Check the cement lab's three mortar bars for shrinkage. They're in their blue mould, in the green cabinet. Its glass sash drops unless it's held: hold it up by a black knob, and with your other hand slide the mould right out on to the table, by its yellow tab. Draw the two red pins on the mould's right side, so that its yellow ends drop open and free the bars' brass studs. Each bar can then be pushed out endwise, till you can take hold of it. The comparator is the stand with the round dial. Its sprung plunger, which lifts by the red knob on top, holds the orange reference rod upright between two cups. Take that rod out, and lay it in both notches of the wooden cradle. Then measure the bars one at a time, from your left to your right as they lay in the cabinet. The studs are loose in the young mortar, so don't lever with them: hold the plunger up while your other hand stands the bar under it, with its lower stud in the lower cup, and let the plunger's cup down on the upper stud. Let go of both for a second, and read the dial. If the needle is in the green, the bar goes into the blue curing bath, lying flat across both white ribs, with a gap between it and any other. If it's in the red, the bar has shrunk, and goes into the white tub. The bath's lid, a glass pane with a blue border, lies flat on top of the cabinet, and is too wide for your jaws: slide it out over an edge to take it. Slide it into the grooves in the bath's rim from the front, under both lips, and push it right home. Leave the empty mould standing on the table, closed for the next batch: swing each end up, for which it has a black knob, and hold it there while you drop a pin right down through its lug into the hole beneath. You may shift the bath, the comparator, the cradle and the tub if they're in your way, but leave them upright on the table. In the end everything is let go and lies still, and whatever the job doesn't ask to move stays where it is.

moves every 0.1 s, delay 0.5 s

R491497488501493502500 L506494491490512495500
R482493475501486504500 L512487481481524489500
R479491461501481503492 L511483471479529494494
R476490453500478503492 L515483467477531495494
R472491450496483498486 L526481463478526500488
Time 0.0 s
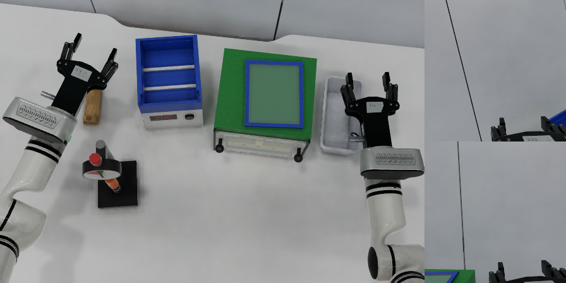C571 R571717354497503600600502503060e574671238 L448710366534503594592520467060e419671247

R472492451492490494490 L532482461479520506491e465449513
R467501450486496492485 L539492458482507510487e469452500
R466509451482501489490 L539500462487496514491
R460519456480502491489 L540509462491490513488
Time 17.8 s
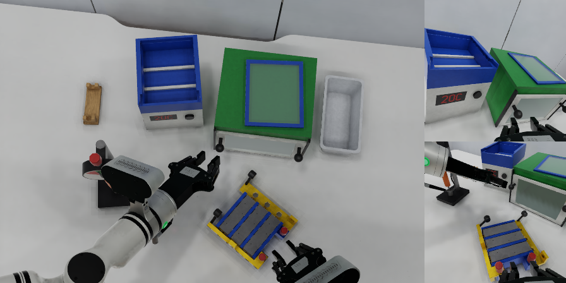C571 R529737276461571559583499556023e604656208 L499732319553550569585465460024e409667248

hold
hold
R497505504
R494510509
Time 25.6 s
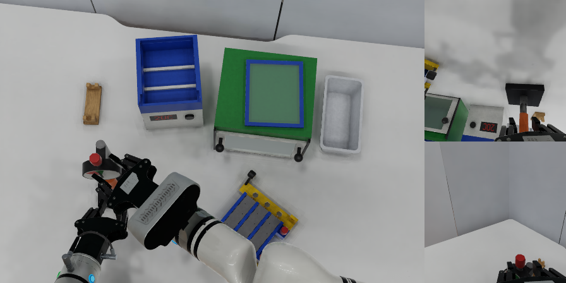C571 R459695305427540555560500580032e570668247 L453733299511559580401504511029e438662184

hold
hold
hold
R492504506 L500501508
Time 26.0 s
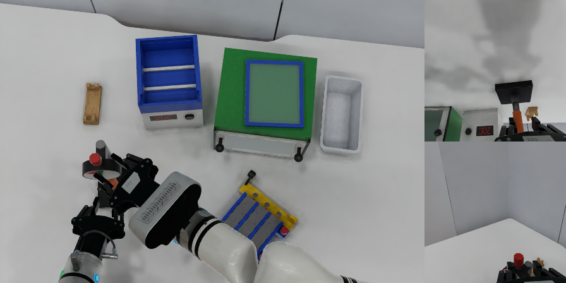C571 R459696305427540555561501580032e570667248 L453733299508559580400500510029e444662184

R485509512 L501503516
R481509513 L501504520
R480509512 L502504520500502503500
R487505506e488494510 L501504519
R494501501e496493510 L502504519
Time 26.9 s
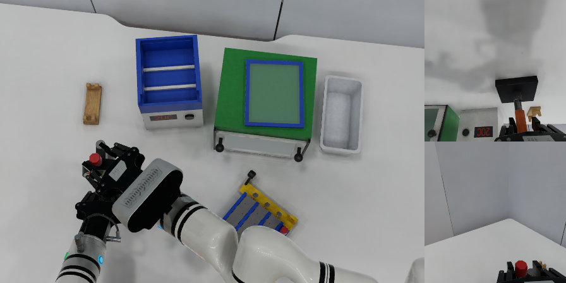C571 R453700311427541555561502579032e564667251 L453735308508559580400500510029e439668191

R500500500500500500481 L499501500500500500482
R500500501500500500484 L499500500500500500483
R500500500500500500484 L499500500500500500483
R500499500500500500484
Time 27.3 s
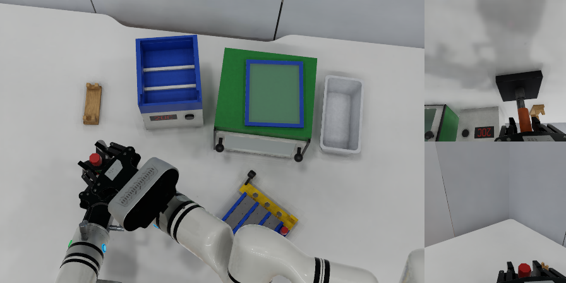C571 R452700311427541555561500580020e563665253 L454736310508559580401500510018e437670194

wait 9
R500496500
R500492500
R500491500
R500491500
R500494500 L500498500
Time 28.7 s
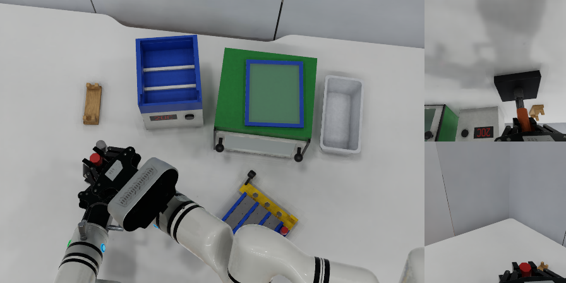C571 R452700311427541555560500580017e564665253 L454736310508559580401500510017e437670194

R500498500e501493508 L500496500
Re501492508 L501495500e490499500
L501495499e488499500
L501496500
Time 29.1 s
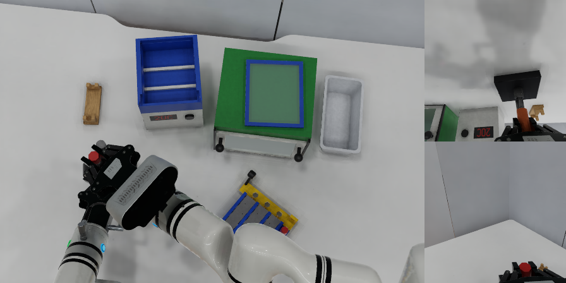C571 R452696311427541555560500580017e564663255 L454736310508559580401500510017e437670194

L501498500
L501499496
L501499491
L500500488
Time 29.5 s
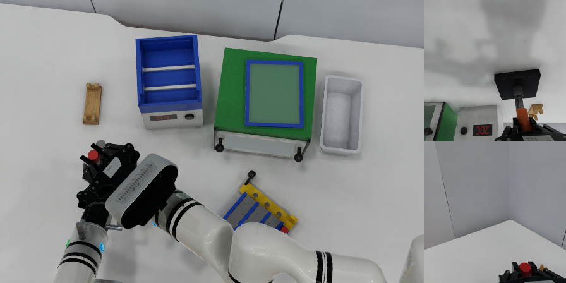C571 R452696311427541555560501580017e564662257 L454734310508559580400501510017e435670194

Re500494506 L500500488
R500504500e500495505 L500500493
R500509500 L500499498e493499499
R500511500 L499499488500498497490e495493491
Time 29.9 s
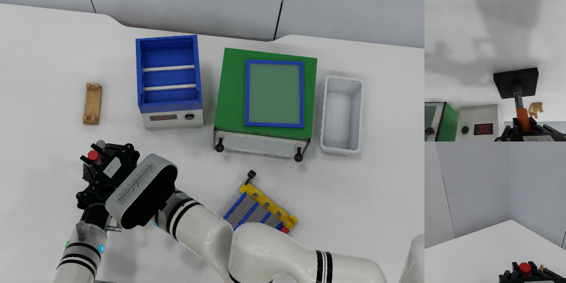C571 R452696311427541555560500580017e564661257 L454734309508559580401500510017e434669193

R500512500 L497499476500497495490
R500508500500501500517 L490501481497486481490
R500503500500501500517 L484501494495477468490
R500501499500500500514e500493507 L481499506496476465490
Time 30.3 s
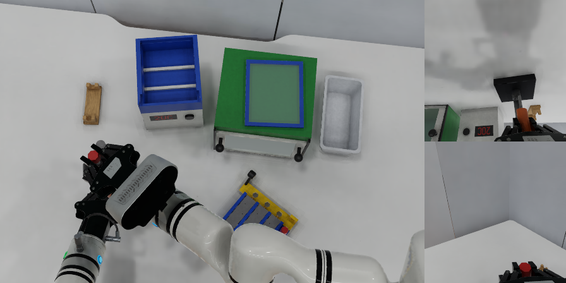C571 R452697311427541555560500580017e564661258 L453734306508559580400501509017e434666189

Re500492508 L480500510496476466490
L480499515495476466490
L481498518494476465490
R512494491 L484497524494475467490
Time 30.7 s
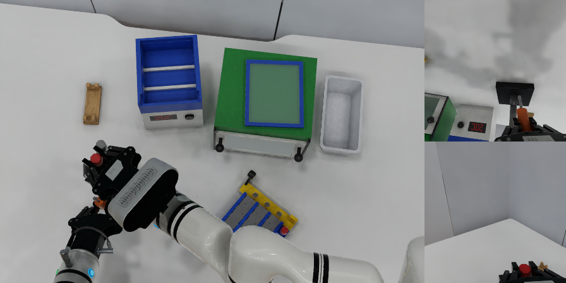C571 R452700311427540556560499580030e564662257 L449734300509561579405529489017e431664187

R523486483 L487497527493475468490
R541484485497502497500 L493496531492473467490
R553485489494503494500 L495496534491473468490
R562488500493503492500 L501496537491473468490e504519546
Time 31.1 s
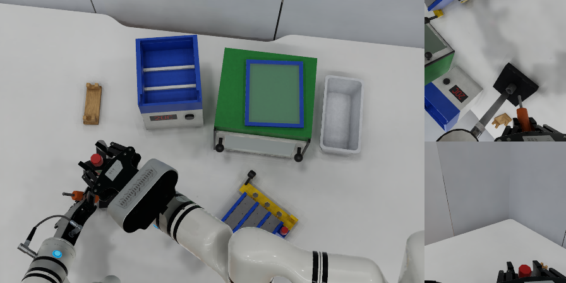C571 R452700311427540555560499580033e566660258 L440734305512563577443567453017e424666192

R565491509494504491500 L502496539490473468490e500515550
R568493516494505490500 L503497541490473470490
R567494515493504490500 L505499542491471471490
R567492517494505490500 L509504543491470472490e507503553
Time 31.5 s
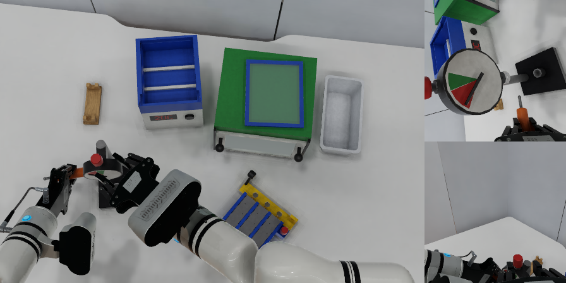C571 R466694304430546554562502579033e576654258 L434734316512568572502572431017e423672205

R568492518495506489500 L510507544491470473490e502497553
R566491517495506490500 L506511543492470475490
R566491515495506490500 L506513542492468475490
R555491515497506492500 L509516535493470477490
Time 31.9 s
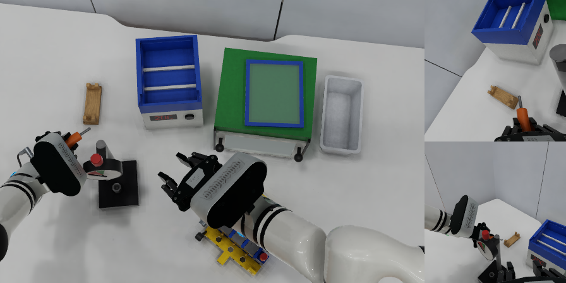C571 R491692305438560550565504576033e593634260 L433734332513574566562546436017e426677225

R543490515498506494500e506466483 L510516529494472479490e503487535
R523494509499504497500e503484491 L506509516496485488490e497492519
R509496506500503499500 L500501506
R502498502
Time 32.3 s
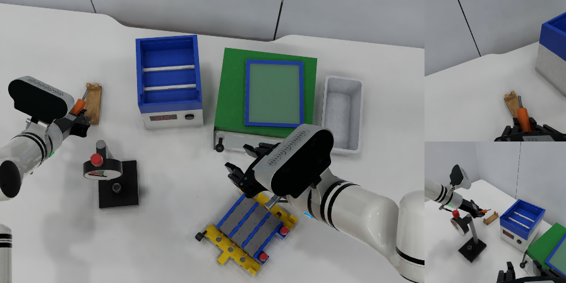C571 R517691308450573546570503572033e603611255 L435739348512579561596506474017e430676244

R502499501
R502500501
R502500501
hold
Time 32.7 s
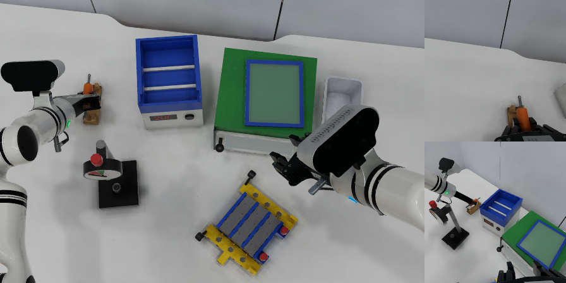C571 R527688311456577547573500568033e605600250 L437743355512580559599487498017e432672254

hold
hold
hold
L502507499
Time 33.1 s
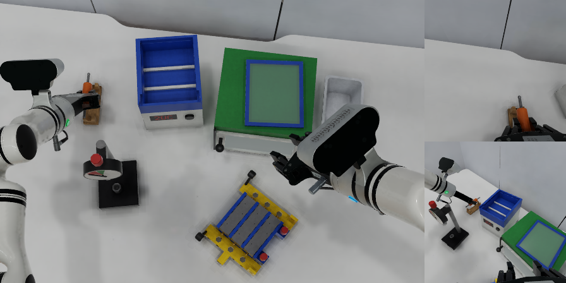C571 R528688311456577547573500568033e605600250 L437743355512580559599487498017e432672255

L503515499499500499490
L503515499
L500509500
L499507501e491498501
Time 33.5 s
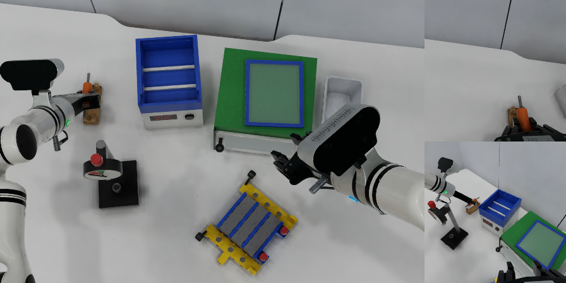C571 R528688311456577547573500568033e605599250 L437743355512580559599487498017e432672255

L499508501e490497502
L496505500500500501515
L496501500500500501515
L498500499500500501513
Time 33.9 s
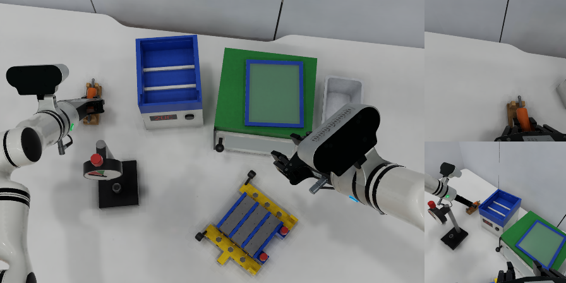C571 R528688311456577547573500568033e605599250 L439748355513581558599486498017e432672255

L498502498
hold
hold
hold
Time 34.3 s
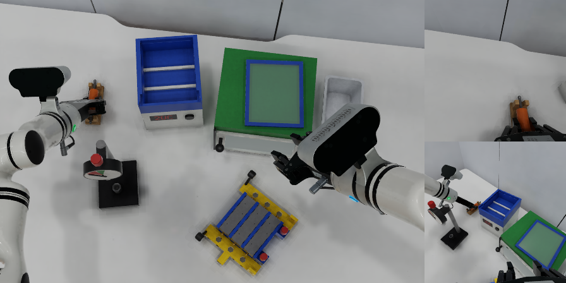C571 R528688311456577547573500568033e605599250 L439750355513580558599485498027e430671256

hold
hold
hold
hold
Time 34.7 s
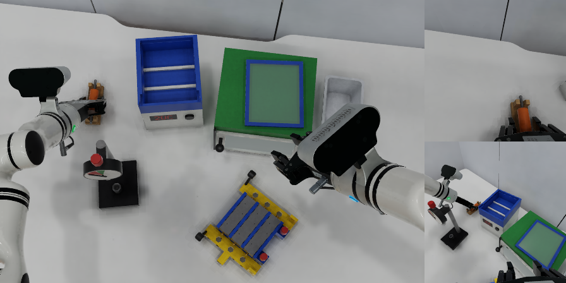C571 R528688311456577547573500568033e605599250 L439750355513581558599486498031e430672255

L500491496
L500481493
L502472489498496500500
L504467485495492499500
L516457483490478499500e514498510
L525450481486465500500e527487532
L540445482487463500492
L546448482489464499492
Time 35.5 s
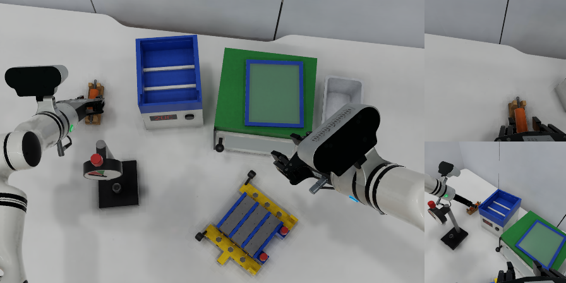C571 R528688311456577547573500568033e605599250 L438744352511581557599486501031e432672254

L553462475491464495488
L556471471494464492492e537470524
L556488463497466489489e525486507
L550499460500467488493
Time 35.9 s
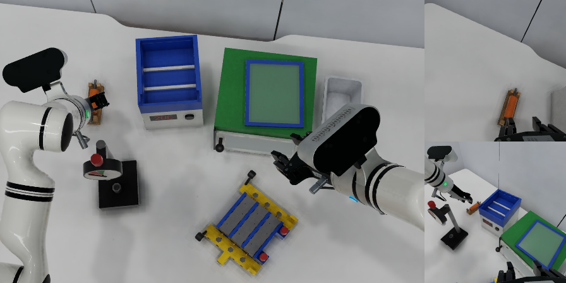C571 R528688311456577547573500568033e605599250 L445726343489590542587488549029e441669260

L546511453501469484492
L540518451501472483495
L533524449501472483490
L533526450501472482494
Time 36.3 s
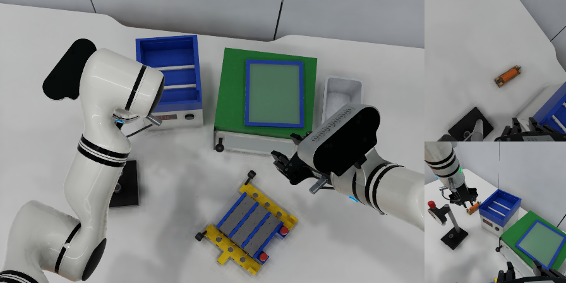C571 R528688311456577547573500568033e605599250 L466715331481595524544486589016e455661269

L531528450500472481500
L531530450500471481500
L528534454499470482500
L527538459498470482500e477515464
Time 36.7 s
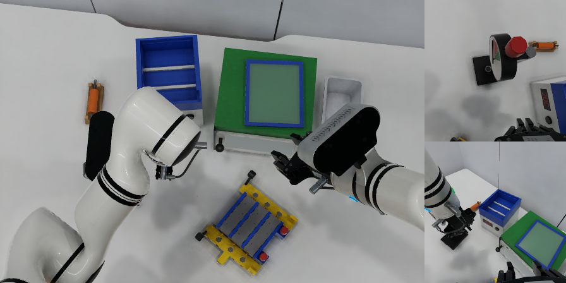C571 R528688311456577547573500568033e605599250 L483721311495598521494479598000e452665264

L519536472498475485500
L511533483499481489500
L503519493499488495500
L500507496499497499500e497500500
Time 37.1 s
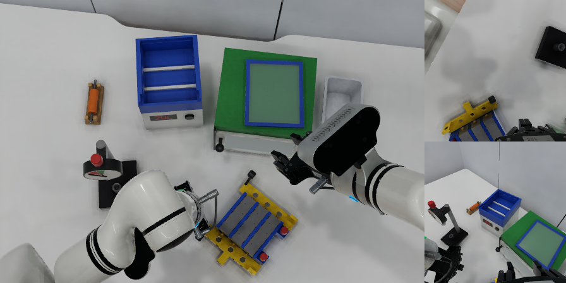C571 R528688311456577547573500568033e605599250 L496733291513596523446488583000e442673252

hold
hold
hold
hold
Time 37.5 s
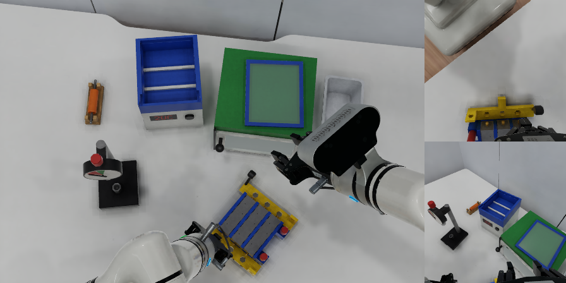C571 R528688311456577547573500568033e605599250 L502745283522594526423500564000e436677241

L501507503
L503514507
L506510510e502495518
L509502511e503493524
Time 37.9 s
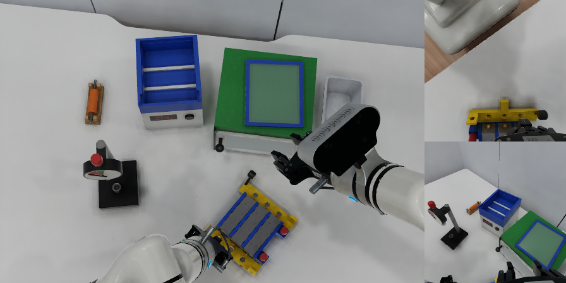C571 R528688311456577547573500568033e605599250 L502745283522594526423500564000e436677242

L509499514
L510499514
L511499513
L512499512e507490524
L509489509e501489526
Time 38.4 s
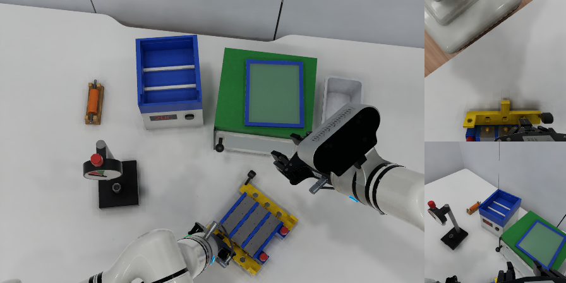C571 R528688311456577547573500568033e605599250 L504748286522594525423501564000e437676245

L504477509503502500500
L510483516505501498514
L518494524506500496510
L522499529506500495519e507490518
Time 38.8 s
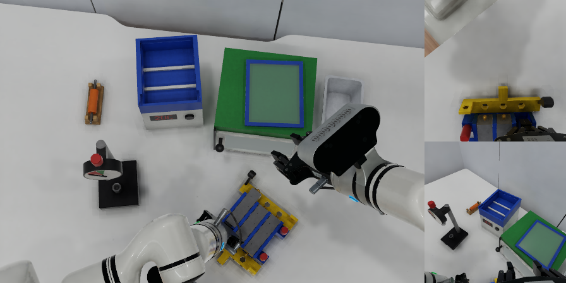C571 R528688311456577547573500568033e605599250 L508749290522594525422502563000e440674252

L523499528506500495512e507488520
L519499529507501497514
L519499526506501497508
L512499514503500498505
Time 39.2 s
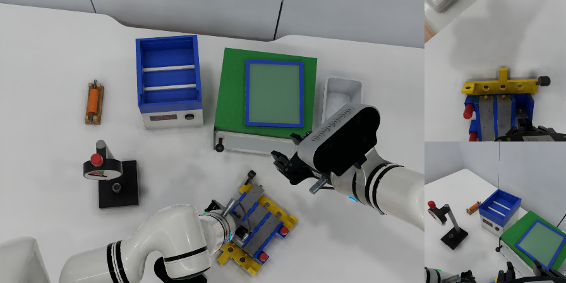C571 R528688311456577547573500568033e605599250 L513743297525592530423500564010e441671258

L505499504e501496505
Le498497505
hold
hold
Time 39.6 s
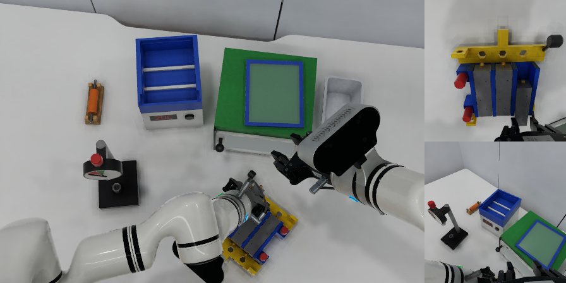C571 R528688311456577547573500568033e605599250 L522743308531588537423500564026e444668263

hold
hold
L499507500
L499513500
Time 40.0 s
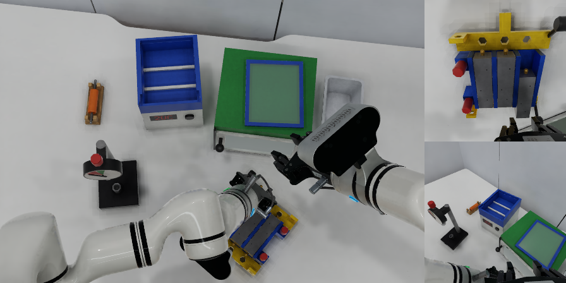C571 R528688311456577547573500568033e605599250 L523743309531587538423500564028e446667264

L499516500
L500516500e501495507
L500510499e500494508
L500501502
L500499501501500500472
L500500500500500500472
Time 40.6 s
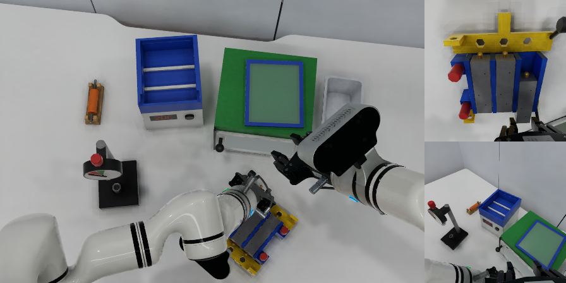C571 R528688311456577547573500568033e605599250 L523747309531587538423500564028e446667264

L500500500500500500479
L500500500500500500479
L500500500500500500479
hold
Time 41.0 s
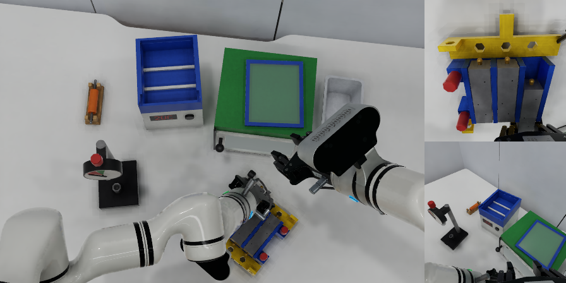C571 R528688311456577547573500568033e605599250 L523749309531587538423500564022e447666265

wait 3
L500493500
L500485500
L500480501
L500480501e495488515
L492478499505510505490e489483520
L484476498511522511490
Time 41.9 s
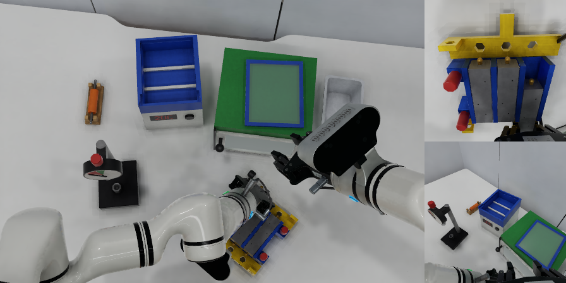C571 R528688311456577547573500568033e605599250 L523748308531587538423499564022e446665266

R483502498500495505500 L472484496514528516490
R467504495501490510500 L465492493516532518490
R449507491501488514500 L458499492517533518490
R440509489502487516500 L455502491517532518490
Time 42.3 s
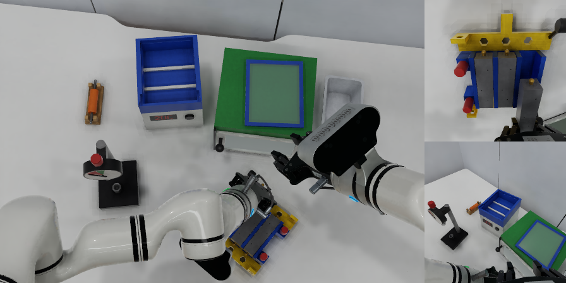C571 R528688311456577547573500568033e605600251 L522740308532587538427496568022e443662270

R434509487505492515500 L454505489517532519490e462500489
R434510487507498514500 L455506488518532520490e460506481
R433513482508501513500 L452510485517528520490
R431512481509503512500 L453510485517529521490
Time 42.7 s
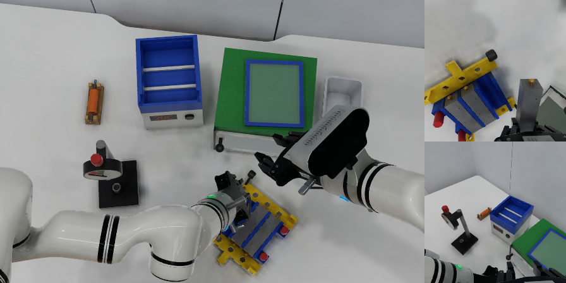C571 R516689310443570543565505576033e604609252 L509736305530584545469464588022e433656275

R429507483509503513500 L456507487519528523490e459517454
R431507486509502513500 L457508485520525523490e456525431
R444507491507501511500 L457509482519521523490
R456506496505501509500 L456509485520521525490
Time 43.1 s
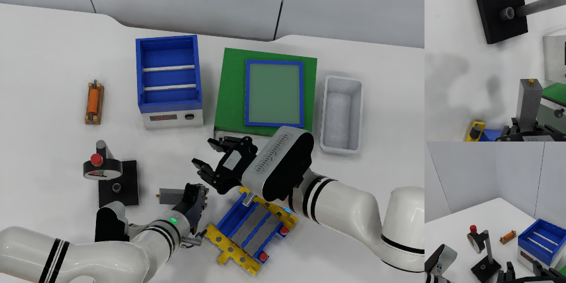C571 R491693309430553548558504581033e597639251 L491739300530579553524440576022e418656270

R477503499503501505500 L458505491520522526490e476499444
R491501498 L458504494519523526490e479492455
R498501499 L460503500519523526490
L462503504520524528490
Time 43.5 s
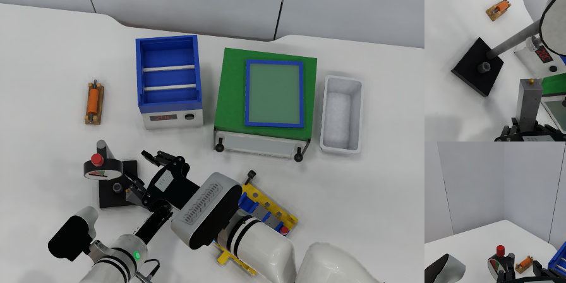C571 R466696305425534557560500580033e579668240 L474741296529570565571438535022e403660253

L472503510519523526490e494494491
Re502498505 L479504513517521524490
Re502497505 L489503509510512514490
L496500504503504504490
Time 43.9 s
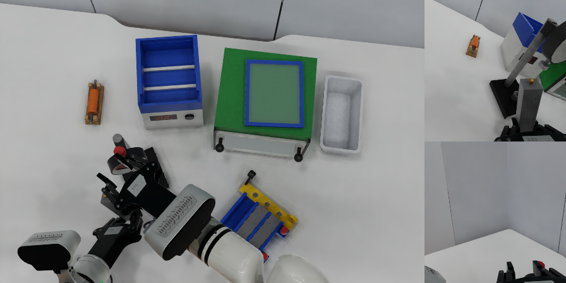C571 R460696305424529558561500579033e571674235 L459742295530558575593465490022e394659237

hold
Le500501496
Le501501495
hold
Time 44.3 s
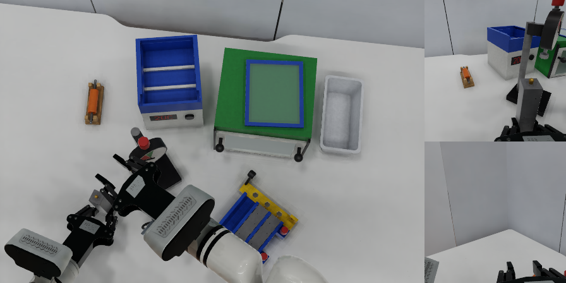C571 R460696305424529558561500579033e571674235 L450743300535550579591500459022e392657235

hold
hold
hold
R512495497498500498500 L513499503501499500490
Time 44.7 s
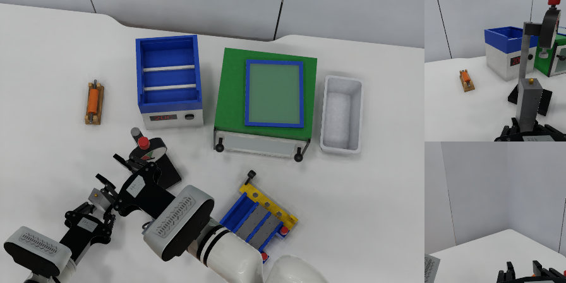C571 R460696305424529558561500579033e571673235 L450743300536550579591500459022e392657235

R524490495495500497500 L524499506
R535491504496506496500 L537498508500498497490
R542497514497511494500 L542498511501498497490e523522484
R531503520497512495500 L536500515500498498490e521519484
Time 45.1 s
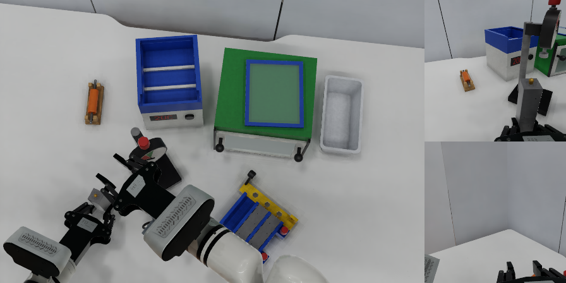C571 R460696305424529558561500579033e573672236 L450743300536550579591500458022e393658234

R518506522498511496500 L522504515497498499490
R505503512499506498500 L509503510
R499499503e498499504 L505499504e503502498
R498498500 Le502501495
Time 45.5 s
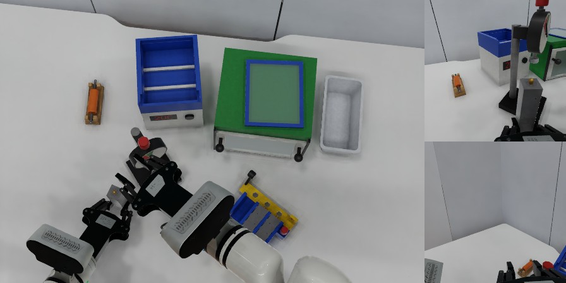C571 R473694306431537562567501574033e578670238 L463742303535548580591501459022e397662233

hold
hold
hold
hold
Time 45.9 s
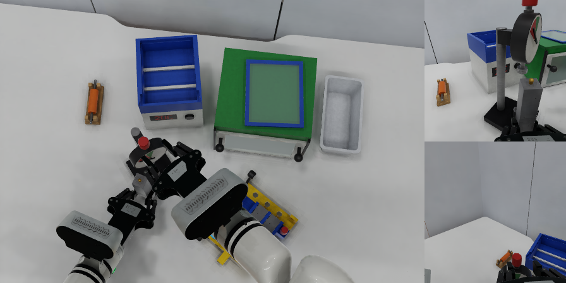C571 R478696312438541567574500567033e577670238 L469743307534550580592500461022e402666231

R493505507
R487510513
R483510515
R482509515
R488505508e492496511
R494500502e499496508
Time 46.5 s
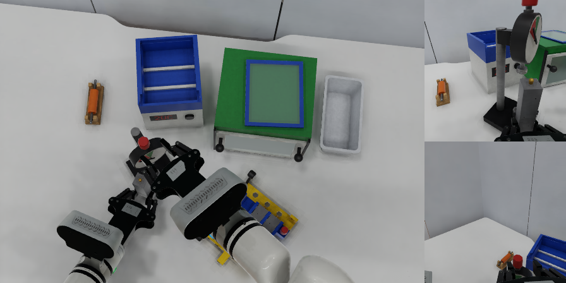C571 R477697313439541567574499568033e576670239 L469743307534550580592499461022e402667230

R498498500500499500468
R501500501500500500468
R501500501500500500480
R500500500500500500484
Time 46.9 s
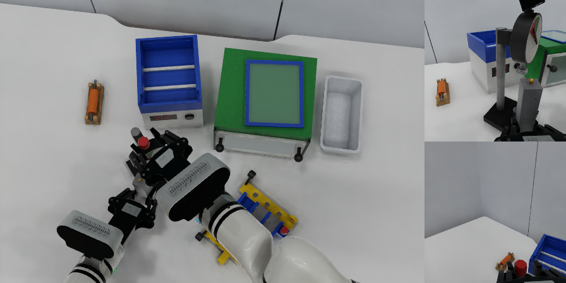C571 R472701318439541568574500567033e572670242 L469743307534550580592499461022e402667230

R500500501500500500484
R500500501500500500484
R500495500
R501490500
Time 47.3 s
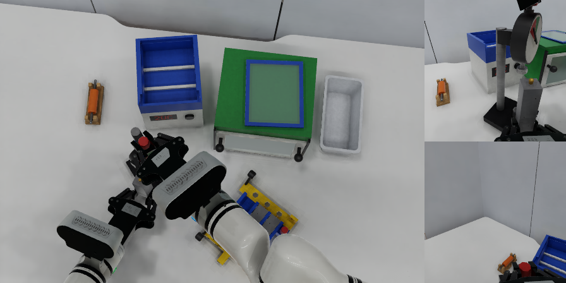C571 R471701318438541567573500568018e571669244 L469743307534550580592499461022e402667230

R500487500
R500488500
R500493500
R500497500
hold
